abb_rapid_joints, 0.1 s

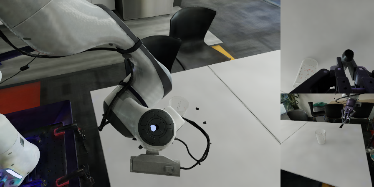R joints -23 13 1 -139 49 143 -130, 471 -116 159, 19 40 -89, -90 44 0, 15. Camera 301 -435 766, 25 65 -72, 94 -35 1
MoveAbsJ [-23.0,12.6,1.1,-139.0,48.8,143.2,-129.5], vmax, fine, tool0;
g_MoveTo 15.5;

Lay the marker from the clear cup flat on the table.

MoveAbsJ [-29.0,15.2,0.6,-140.4,56.0,139.1,-142.8], vmax, fine, tool0;
g_MoveTo 0.0;
